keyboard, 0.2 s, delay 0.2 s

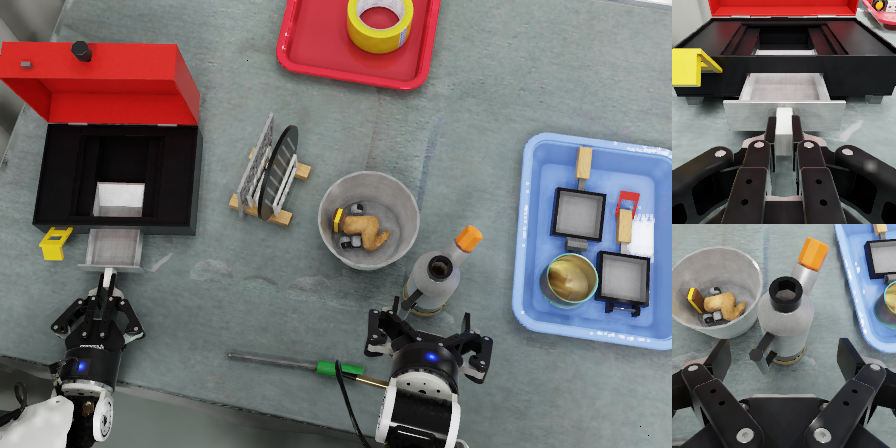R 120 874 167, 18 69 70, 97 0 -24, 87. L -339 1017 235, 2 24 97, 100 0 -2, 13. Camera 1052, 0 95 31, 100 0 0

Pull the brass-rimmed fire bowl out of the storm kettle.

L> w3 x13
